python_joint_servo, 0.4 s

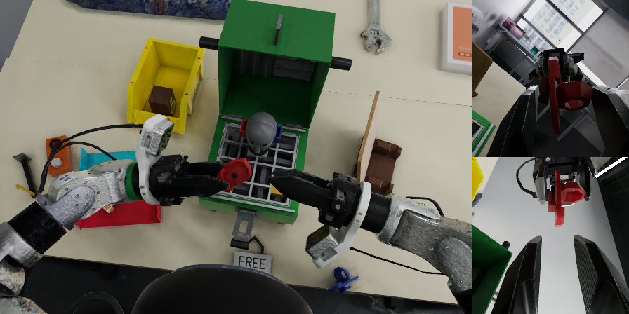R joints -29 -73 12 -22 -58 -36 -23, 254 -44 232, 26 97 -1, -62 18 76, 22. L joints -48 67 -44 -6 -110 22 -51, 249 31 228, 6 -96 26, -71 14 69, 39. Camera 81 -3 683, 40 4 -92, 11 -99 0
right.servo_j([-0.515, -1.282, 0.217, -0.378, -1.015, -0.627, -0.404])
right.gripper.move(0.022)
left.servo_j([-0.842, 1.170, -0.774, -0.104, -1.914, 0.381, -0.894])
left.gripper.move(0.039)

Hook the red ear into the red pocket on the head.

right.servo_j([-0.610, -1.224, 0.274, -0.402, -0.968, -0.613, -0.267])
left.servo_j([-0.840, 1.169, -0.774, -0.104, -1.912, 0.381, -0.894])
left.gripper.move(0.028)
